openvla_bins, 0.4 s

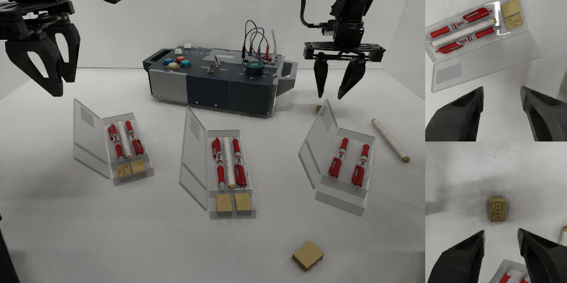R 271 -112 581, 1 82 57, 99 8 -13, 37. L -221 -94 364, 0 80 60, 4 60 -80, 39. Camera 312, 0 -81 -59

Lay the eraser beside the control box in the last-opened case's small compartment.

128 133 133 127 127 128 144 128 128 128 128 128 128 147
